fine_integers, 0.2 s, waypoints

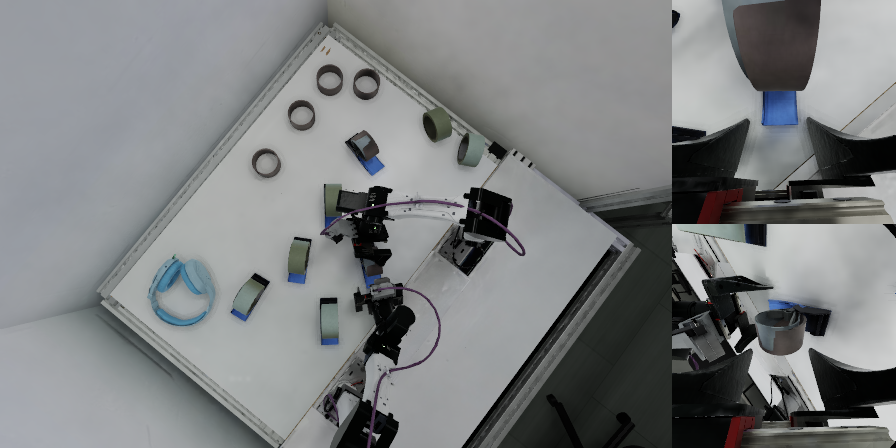R 194 -81 102, -32 59 -74, 58 -49 -65, 91. L 125 4 20, 63 -51 -59, -64 -77 -1, 91. Camera 292 -6 1184, 4 -6 -100, -78 -62 1
19411,-8107,10250,-22249,-9101,1043,9096,12512,355,1956,24118,-8766,12321,9085

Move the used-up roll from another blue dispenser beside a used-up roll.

19378,-8098,10226,-22301,-9048,1044,9180,12997,-833,2574,23811,-8800,12320,9132
